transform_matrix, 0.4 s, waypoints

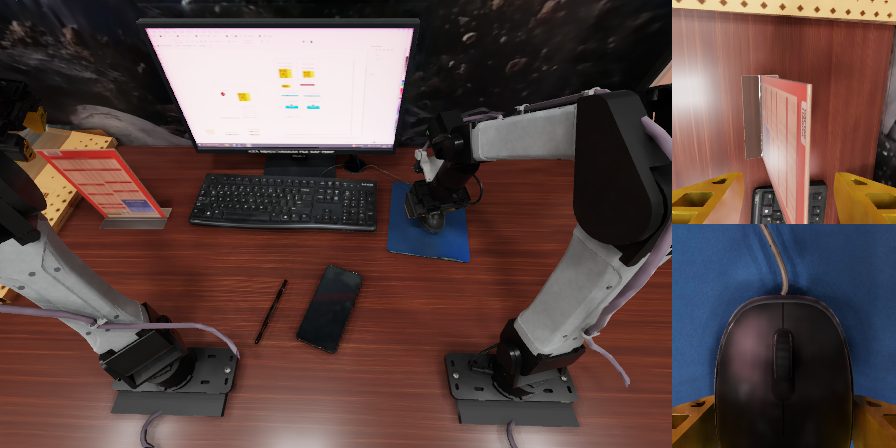R 344 -199 33, 22 5 -97, 22 -97 0, 62. L 308 532 255, 27 22 -94, 96 2 28, 45. Camera -99 -3 580, 59 3 -81, 2 -100 -2
right matrix: 0.950 0.224 0.218 0.344 0.218 -0.975 0.053 -0.199 0.224 -0.003 -0.975 0.033; gripper: 0.062
left matrix: -0.082 0.959 0.271 0.308 0.975 0.021 0.219 0.532 0.205 0.282 -0.937 0.255; gripper: 0.045

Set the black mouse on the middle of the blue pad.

right matrix: 0.944 0.226 0.240 0.342 0.221 -0.974 0.051 -0.201 0.246 0.005 -0.969 0.022; gripper: 0.051
left matrix: -0.080 0.960 0.270 0.308 0.975 0.020 0.220 0.532 0.206 0.281 -0.938 0.255
